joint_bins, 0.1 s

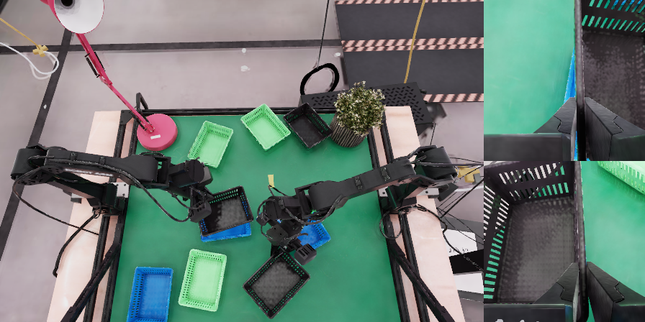R joints 11 99 64 -20 -30 -16, -165 -63 110, -59 39 -70, 72 66 -23, 5. L joints 1 78 52 -32 1 -20, -3 124 130, -1 -54 -84, -93 -30 21, 5. Camera -265 2 1005, 40 3 -92, 0 -100 -3

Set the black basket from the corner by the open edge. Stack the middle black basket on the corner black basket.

127 131 129 130 127 126 0 123 128 128 128 124 122 0
